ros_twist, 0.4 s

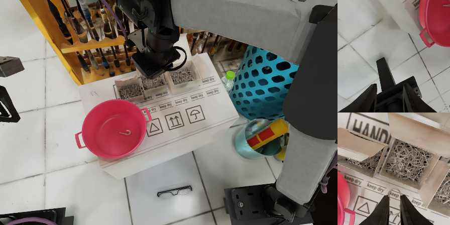R 346 -34 113, 14 12 -98, 57 -82 -1, 11. L 215 267 174, -11 -23 -97, -38 -89 26, 27. Camera 25 -19 539, 42 -10 -90, -11 -99 6

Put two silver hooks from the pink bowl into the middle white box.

right_twist: {linear: {x: 0.055, y: -0.013, z: -0.050}, angular: {x: -0.01, y: 0.02, z: -0.35}}
right_gripper: {position: 0.006}
left_twist: {linear: {x: 0.000, y: 0.000, z: 0.000}, angular: {x: 0.00, y: 0.00, z: 0.00}}
left_gripper: {position: 0.028}
